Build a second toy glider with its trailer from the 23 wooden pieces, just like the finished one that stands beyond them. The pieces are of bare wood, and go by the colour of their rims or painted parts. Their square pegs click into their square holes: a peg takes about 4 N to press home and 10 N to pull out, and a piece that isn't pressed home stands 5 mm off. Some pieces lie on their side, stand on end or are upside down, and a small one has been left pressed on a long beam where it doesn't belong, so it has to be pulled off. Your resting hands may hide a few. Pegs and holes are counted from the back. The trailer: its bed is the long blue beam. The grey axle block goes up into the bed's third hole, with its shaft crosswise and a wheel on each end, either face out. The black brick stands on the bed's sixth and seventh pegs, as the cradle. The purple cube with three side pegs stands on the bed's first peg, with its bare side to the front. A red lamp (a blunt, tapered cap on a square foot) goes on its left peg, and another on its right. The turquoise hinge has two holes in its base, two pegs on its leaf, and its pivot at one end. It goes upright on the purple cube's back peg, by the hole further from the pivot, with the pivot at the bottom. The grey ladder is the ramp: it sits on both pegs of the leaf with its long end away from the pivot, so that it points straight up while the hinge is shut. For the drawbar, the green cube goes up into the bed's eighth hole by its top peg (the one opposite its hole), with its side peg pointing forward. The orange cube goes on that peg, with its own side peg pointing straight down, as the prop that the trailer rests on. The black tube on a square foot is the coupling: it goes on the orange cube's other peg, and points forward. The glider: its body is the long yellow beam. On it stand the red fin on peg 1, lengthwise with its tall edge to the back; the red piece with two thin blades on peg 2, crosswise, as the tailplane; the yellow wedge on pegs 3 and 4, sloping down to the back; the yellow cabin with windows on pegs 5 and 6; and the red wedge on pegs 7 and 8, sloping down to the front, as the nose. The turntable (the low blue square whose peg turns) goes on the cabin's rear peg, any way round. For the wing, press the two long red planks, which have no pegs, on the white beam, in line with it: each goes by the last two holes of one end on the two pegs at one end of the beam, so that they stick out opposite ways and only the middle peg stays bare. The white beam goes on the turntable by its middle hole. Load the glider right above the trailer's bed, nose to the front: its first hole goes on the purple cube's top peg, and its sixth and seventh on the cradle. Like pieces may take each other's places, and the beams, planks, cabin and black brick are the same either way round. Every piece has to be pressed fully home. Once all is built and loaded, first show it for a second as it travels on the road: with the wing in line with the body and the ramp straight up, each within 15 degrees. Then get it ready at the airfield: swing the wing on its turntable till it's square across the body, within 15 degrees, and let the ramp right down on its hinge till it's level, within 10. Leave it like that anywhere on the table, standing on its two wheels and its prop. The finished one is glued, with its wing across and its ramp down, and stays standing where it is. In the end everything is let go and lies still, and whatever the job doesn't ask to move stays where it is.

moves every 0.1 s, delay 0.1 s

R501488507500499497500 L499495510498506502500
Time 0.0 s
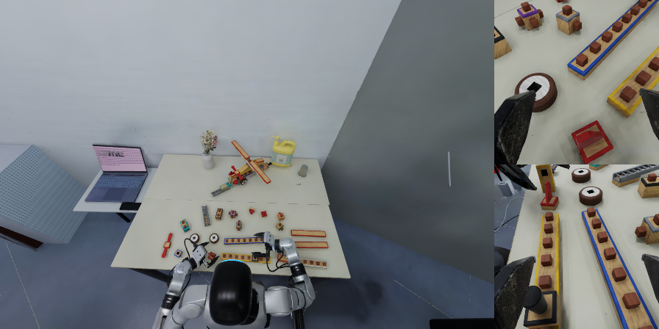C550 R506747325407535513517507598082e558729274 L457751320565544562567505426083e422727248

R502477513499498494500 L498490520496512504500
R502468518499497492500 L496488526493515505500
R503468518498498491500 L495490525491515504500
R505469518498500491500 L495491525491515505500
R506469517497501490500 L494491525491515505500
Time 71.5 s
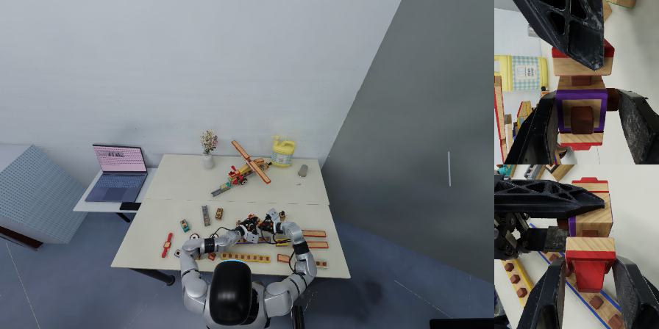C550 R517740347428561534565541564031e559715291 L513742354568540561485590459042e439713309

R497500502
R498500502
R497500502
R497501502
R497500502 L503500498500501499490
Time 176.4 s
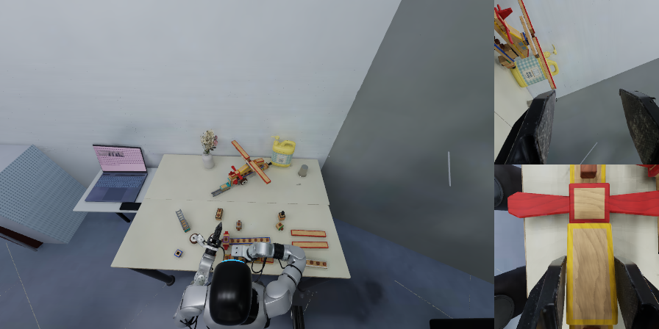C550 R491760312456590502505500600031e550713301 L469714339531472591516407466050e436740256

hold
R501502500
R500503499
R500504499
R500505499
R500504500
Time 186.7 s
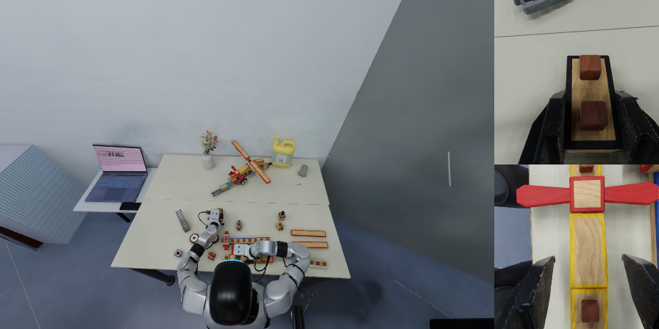C550 R494756311456590502505501600051e553706301 L458765376511550586599501487031e434728295

hold
hold
hold
hold
R510491500 L500494500
R520482500 L500488500
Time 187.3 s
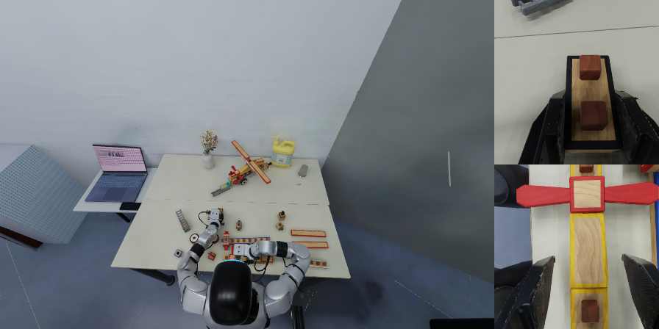C550 R497754312457590502506500600051e556703299 L458765376512550586599501486031e433727296

R526475500 L500477500
R523473498 L500468501
R523473498 L511470494502506498490
R524473499 L523477486501513498490
R525473500 L530482481501518499490
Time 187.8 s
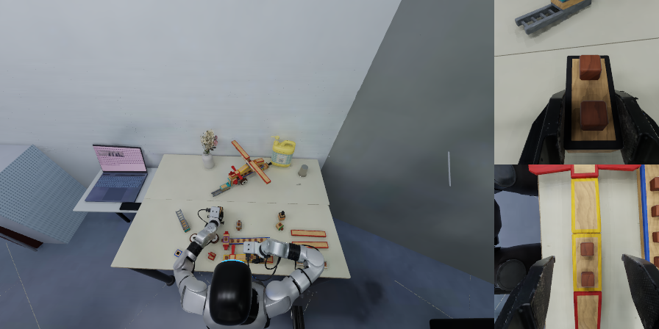C550 R508744311457590501506502600051e564694291 L461756374517550585598502480031e430725295

R525474501 L533486478500520499490
R524474501 L534490476499521499490
R525474502 L534491476499521499490
R516482502 L533492476499521499490
R507491503 L533492476499521499490
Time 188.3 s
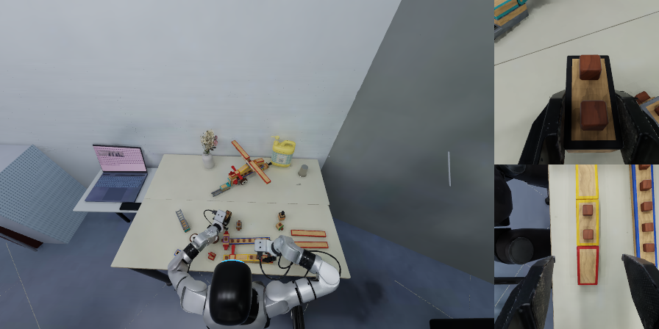C550 R519733310456590501505501600051e569686280 L474752363542550575587502450031e426722294

R500498502 L533491477500521499490
R502500503 L533491477500521499490
R502500504 L532493477501521500490
R501500502 L531494477501521500490
L531496477500521500490
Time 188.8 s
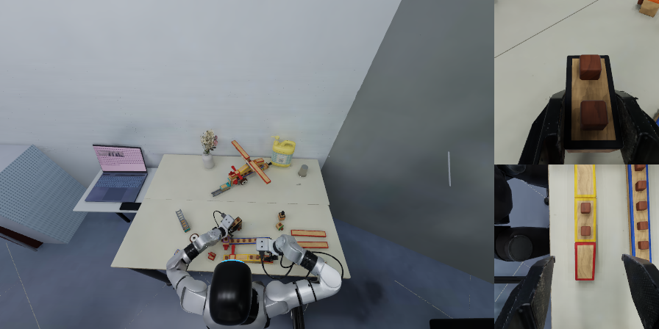C550 R519733310456590502504501600051e569685278 L489749352564551557566500425031e426720295

L531496477500521500490
L532497476500521500490
L532498475500521500490
L532499476500521499490e512505508
L532500476500521499490e514505508
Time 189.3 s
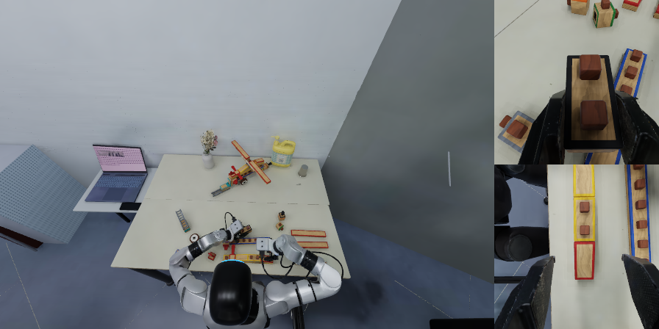C550 R519733310456590501505501600051e569685278 L502749341579551533539500408031e429720299

L531501478501520500490
L527502481501518500490
L520501486500513499490
L516501489500510499490
L514501491500509499490
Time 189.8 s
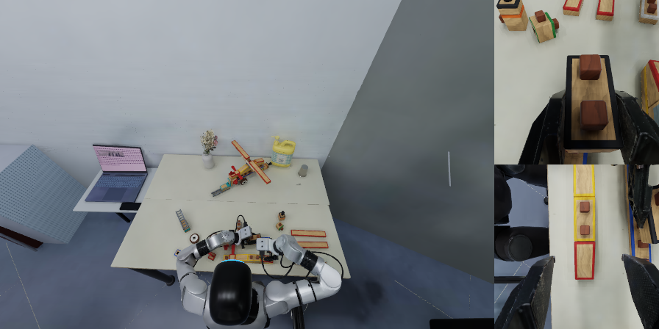C550 R519733310456590501505501600051e569685278 L513750332585551511513500401031e435721302

L515501491500509499490
L513500492500508499490
L510500495500506499490
L506501498500504499490
L503503500
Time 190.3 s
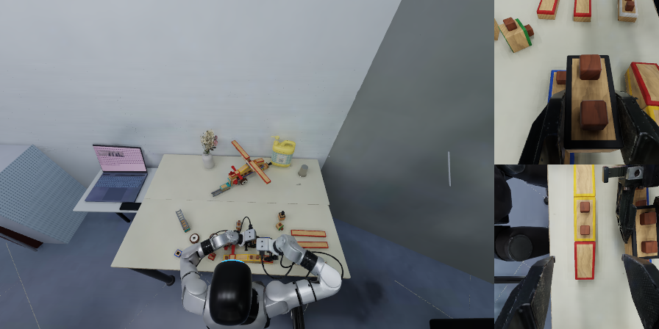C550 R519733310456590501505501600051e569685278 L517752328585552502503499400031e438722303

L501504501
L502505501
L502505500
L501502501
L502498500
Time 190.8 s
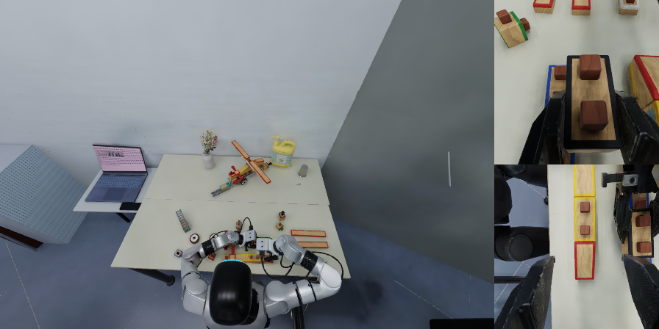C550 R519733310456590501505501600051e569685278 L517755328585552502503500400031e439722303

L502497501
L502497500
L501497500
L501497500
L501497500
L501497501
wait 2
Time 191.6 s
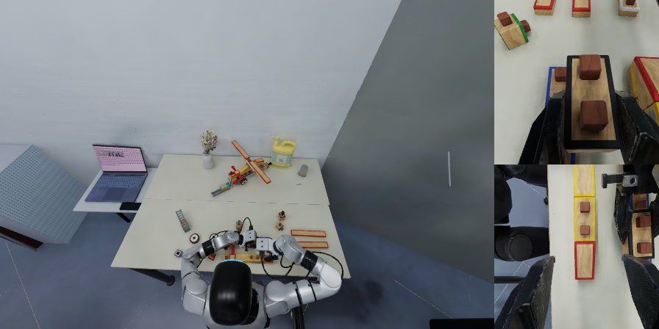C550 R519733310456590501505501600051e569685278 L518754329586551502503500400031e439723303

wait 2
L500502506
L499504511
L498505515
L498504514
L498503512
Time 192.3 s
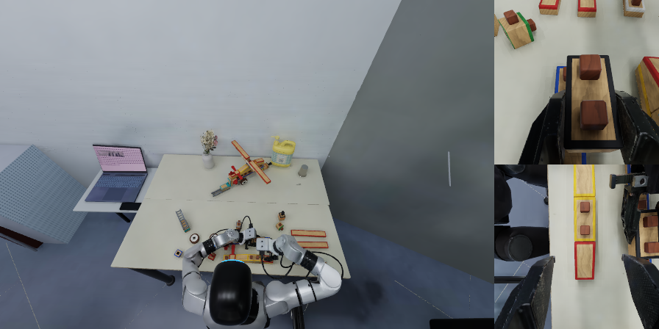C550 R519733310456590501505501600051e569685278 L518756332586550502503499400031e441723304

L498503511
L499502509
L499503506
L499505503
L499505501
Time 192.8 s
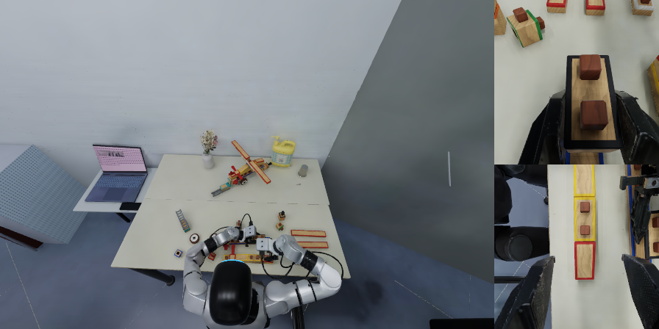C550 R519733310456590501505501600051e569685278 L518756335587550502503499400031e443723305

L498506500
L498505499
L499504499
L499503499
L499503499
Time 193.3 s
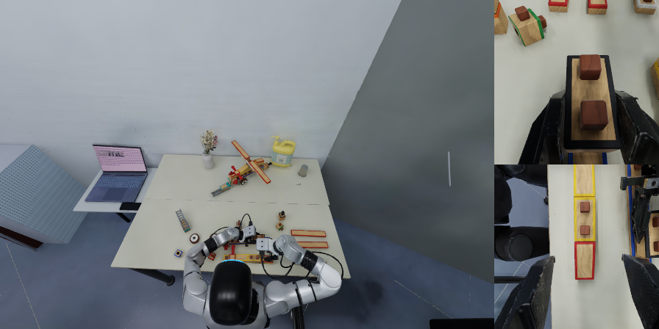C550 R519733310456590501505501600051e569685278 L518757335587550503503500400031e443723304

L499503500
hold
hold
hold
hold
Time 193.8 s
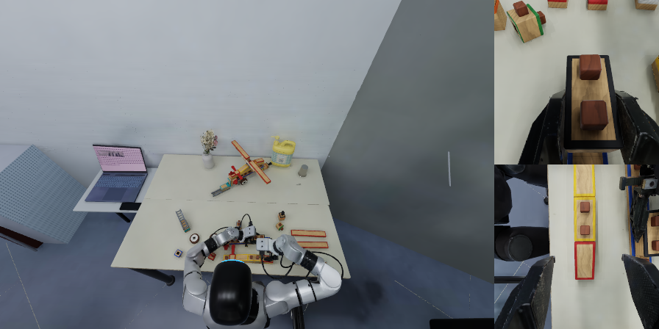C550 R519733310456590501505501600051e569685278 L518758335586551502503500400031e443723304

hold
L500501500501500500490
L500502500
L500503500
L500503500
L500504500
L499504500
L499505500
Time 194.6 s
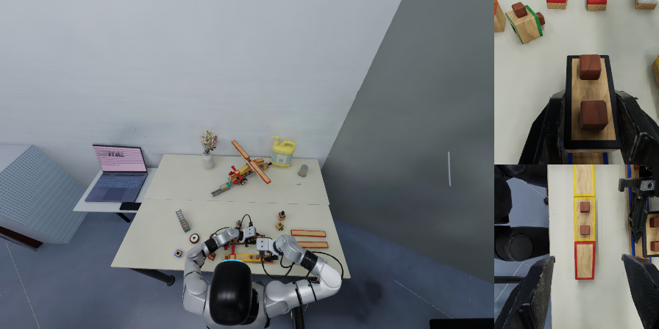C550 R519733310456590501505501600051e569685278 L518759335586550503503501400031e443724304

L498506499
L497508500499499501490
L496509499499499502490
L495511499498498504490
L494513499497498504490
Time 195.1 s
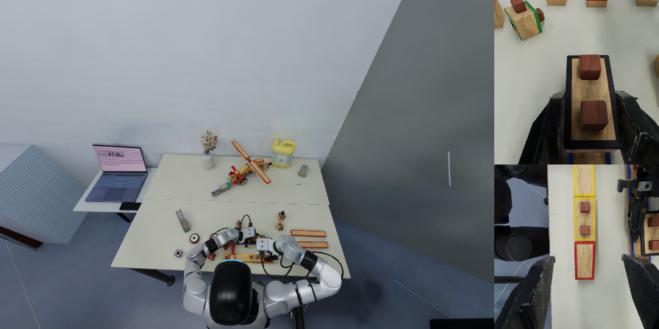C550 R519733310456590501505501600051e569685278 L518760335587550503503501400031e444724304

L494513498497498504490
L493515498497498505490
L492518498497498505490
L492518498497498505490
L491519498497498506490
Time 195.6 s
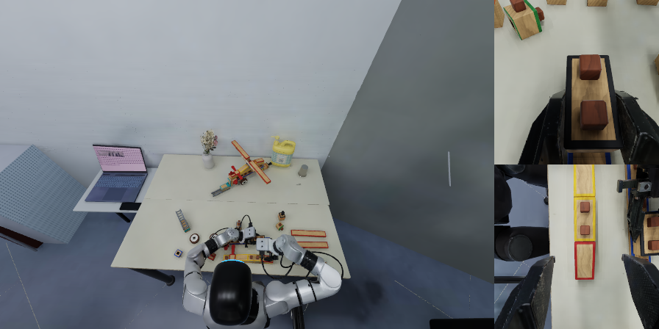C550 R519733310456590501505501600051e569685278 L518760335587550503503501400031e444724304

L490521497496498507490
L489522497496497507490
L488523497496497507490
L488525496495497507490
L500500500500500500490
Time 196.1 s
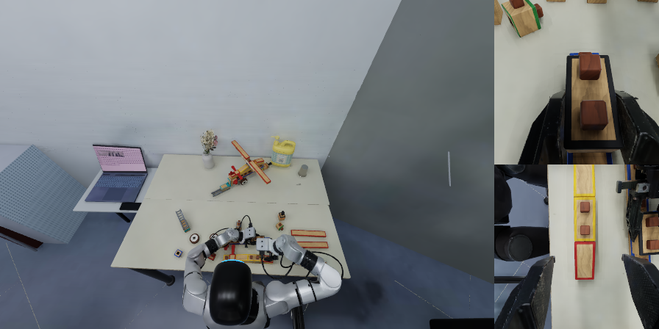C550 R519733310456590501505501600051e569685278 L517761335587550503502501400031e444724304

L500500500
L498503500
L498504499
L498504499
L498504499499499501521
L498504499499499501521
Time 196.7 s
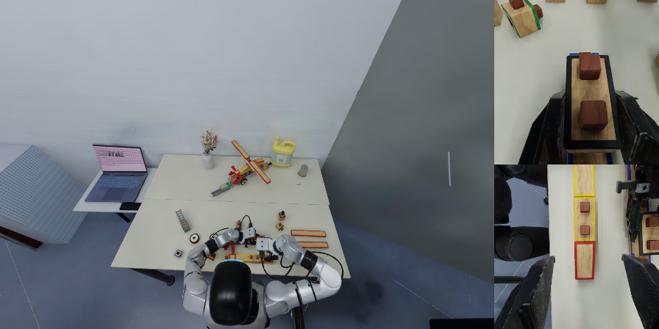C550 R519733310456590501505501600051e569685278 L517761335586550503502501400033e444724303

L498503500499500501518
hold
hold
L501498500
hold
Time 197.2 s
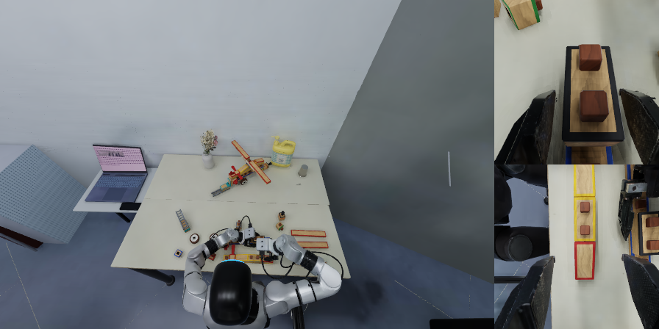C550 R519733310456590501505501600051e569685278 L517762335586551503503500400051e443724303

L497493500
L492487499
L481471498
L473456498
L469466493499502502500
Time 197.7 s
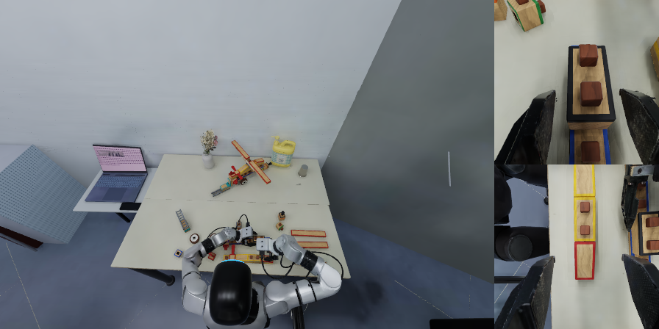C550 R519733310456590501505501600051e569685278 L510755336585553504503502400051e438721303

L470482486499505504500
L468496485500506507500
L466498486500506508500
L466501486500507509500
L464502486500507509500
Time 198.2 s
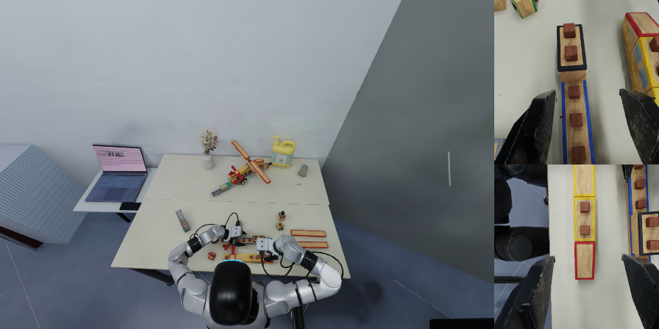C550 R519733310456590501505501600051e569685278 L495751330579561496494502400051e426713300

L464502487501507509500
L464502487502507509500
L464503486501507510475
L463503486501507510475
L463503486501506510485
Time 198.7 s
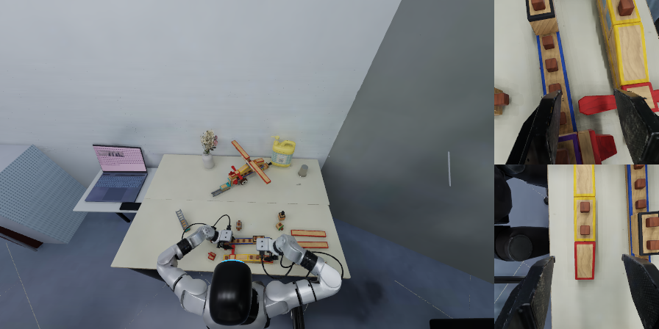C550 R519733310456590501505501600051e569685278 L478751325567573489481503402027e418707294

L462503487501506510500
L462503487501506510500e489493483
L462503487501507509500e490493483
L475500494501504506500
L477498496502503506500
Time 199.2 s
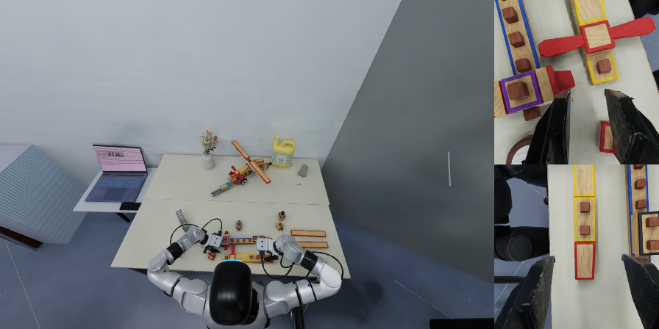C550 R519733310456590501505501600051e569685278 L464752320557580484471502404027e414703289

L477500495501503506500
L474501494501503506500
L483501496501502504500
L484501497500500504500
L485501497500500504500
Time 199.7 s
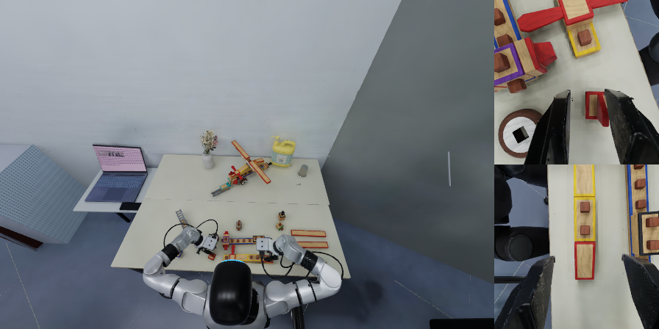C550 R519733310456590501505501600051e569685278 L458752318551584483466502406027e412700286

L485501497500500503500
L486502497500500503500
L486502498500500503500
L486501498500500503500
L486501498500499503500
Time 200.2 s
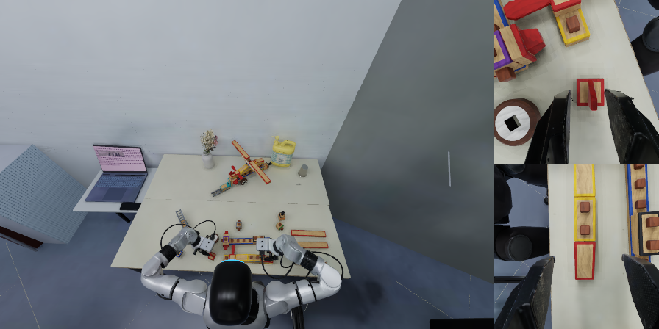C550 R519733310456590501505501600051e569685278 L454752317548586482463501407027e411699285

L488501498500499503500
L491501499
L493501500
L494501500
L494501500
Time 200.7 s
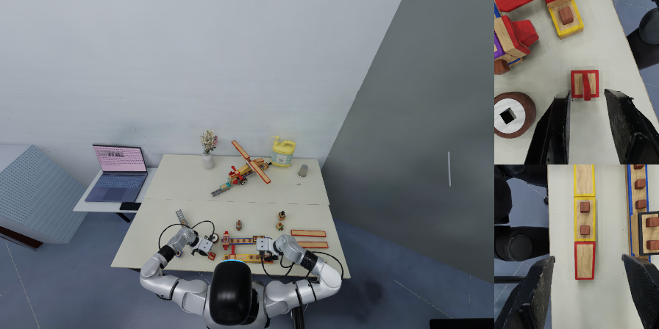C550 R519733310456590501505501600051e569685278 L452752316546587482461501408027e411698284

L495502500
L494502500499497501500
L496501501
L498500501
hold
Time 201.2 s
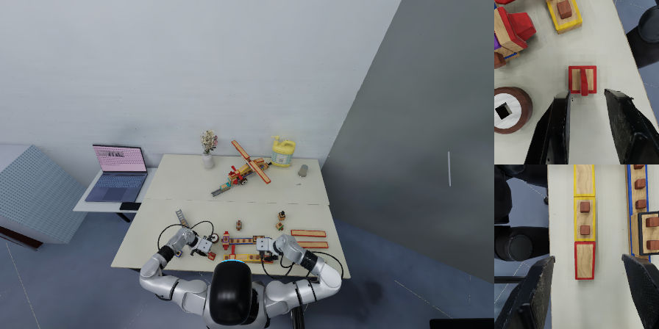C550 R519733310456590501505501600051e569685278 L450753316546587482463500407027e411698284

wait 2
L504507499
L507513498500501499500
L508515498
L507515498
L505513499
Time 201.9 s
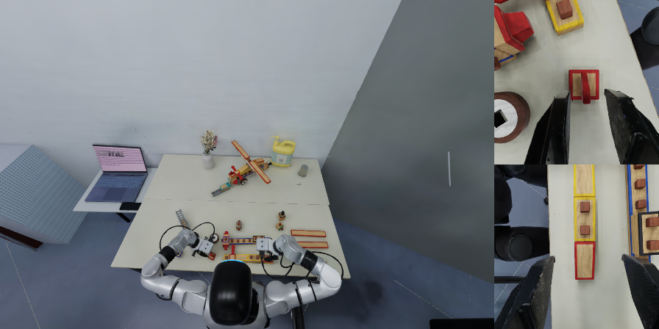C550 R519733310456590501505501600051e569685278 L452757316546587482464500407027e411700285

L504512498
L503510498
L504510498
L504509498
L504509498
